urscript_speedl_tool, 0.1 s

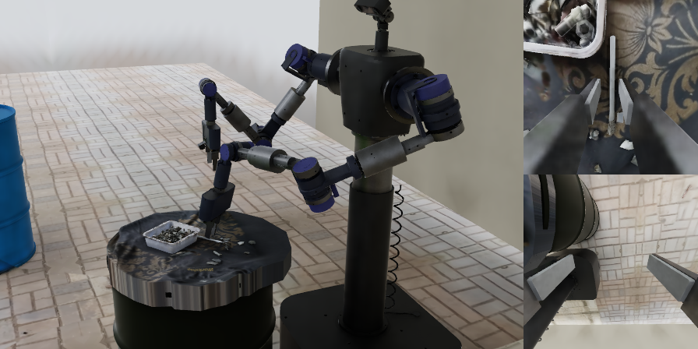R -203 765 2223, 1 100 0, -31 0 95, 90. L -175 858 1771, -21 97 11, 46 0 89, 22. Camera 889, 0 34 94, 100 0 0

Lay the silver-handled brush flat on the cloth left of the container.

speedl(in_tool([0.000, 0.000, 0.000, 0.00, 0.00, 0.00]), a=5) # right
rq_move(1) # right
speedl(in_tool([0.003, 0.004, 0.009, 0.00, 0.00, 0.00]), a=5) # left
rq_move(193) # left
